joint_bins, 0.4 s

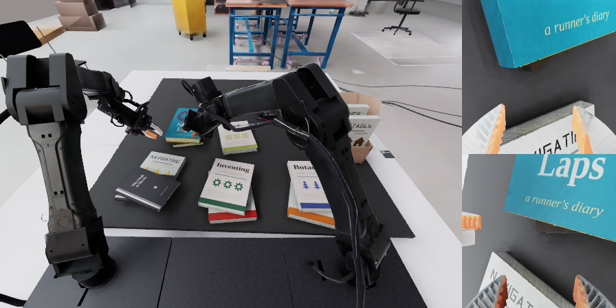R joints 46 131 99 -14 -14 44, 425 142 104, 36 63 -69, 18 -77 -61, 37. L joints 14 129 101 -60 41 26, 444 268 80, 13 -64 -76, -28 -76 59, 38. Camera -132 -9 539, 72 0 -70, 0 -100 0

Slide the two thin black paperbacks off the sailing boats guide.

149 118 108 135 138 162 89 136 111 98 113 128 155 95
